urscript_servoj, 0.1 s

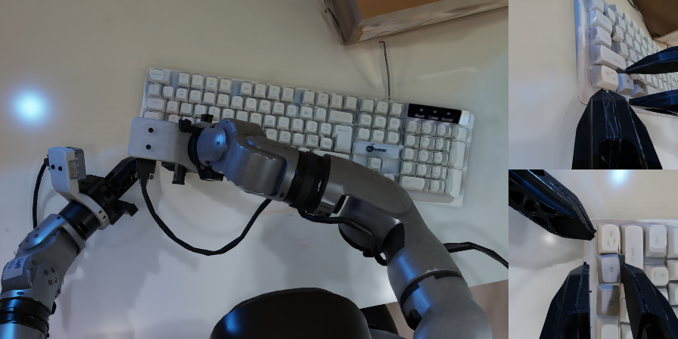R joints -66 -2 48 20 21 63 22, 304 108 27, 24 51 -83, 95 -30 9, 23. L joints -21 63 -40 14 -91 13 -32, 299 147 15, 61 -72 -34, -33 -62 71, 0. Camera 107 27 953, 16 -3 -99, -18 -98 0
servoj([-1.1567, -0.0392, 0.8342, 0.3410, 0.3603, 1.1003, 0.3812]) # right
rq_move(182) # right
servoj([-0.3671, 1.1000, -0.6961, 0.2478, -1.5928, 0.2212, -0.5543]) # left
rq_move(255) # left

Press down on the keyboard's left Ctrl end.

servoj([-1.1666, -0.0488, 0.8165, 0.3054, 0.3694, 1.1362, 0.3821]) # right
rq_move(199) # right
servoj([-0.3625, 1.0882, -0.7042, 0.2539, -1.5935, 0.2252, -0.5410]) # left
